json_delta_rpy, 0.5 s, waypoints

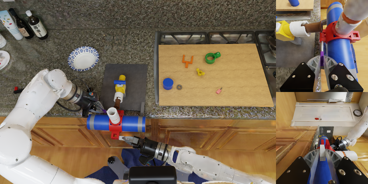R 276 126 64, 34 94 1, -1 -1 100, 14. L 415 236 86, -3 -50 -87, -100 6 0, 9. Camera -12 0 1031, 49 6 -87, 0 -100 -7

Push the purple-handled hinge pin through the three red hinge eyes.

{"right": {"position": {"x": -0.1, "y": 0.4, "z": -0.2}, "rotation": {"roll": -0.1, "pitch": 0.0, "yaw": -0.1}, "grip": 0.00}, "left": {"position": {"x": -0.3, "y": -11.7, "z": 0.3}, "rotation": {"roll": -0.1, "pitch": -0.1, "yaw": 0.1}, "grip": 0.00}}
